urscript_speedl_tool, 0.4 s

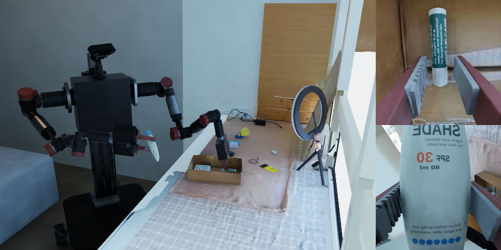R -148 544 1255, 99 15 0, -13 91 40, 53. L 202 806 1568, 20 98 -3, -18 1 -98, 25. Base. Head 28 46. Camera 843, 0 34 94, 100 0 0

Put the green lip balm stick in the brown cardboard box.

speedl(in_tool([0.000, 0.000, 0.000, 0.00, 0.00, 0.00]), a=5) # right
rq_move(210) # right
speedl(in_tool([0.012, 0.002, -0.090, 0.00, -0.02, 0.00]), a=5) # left
rq_move(168) # left
set_base([0.000, 0.000, 0.000])
set_head([0.00, 0.00])
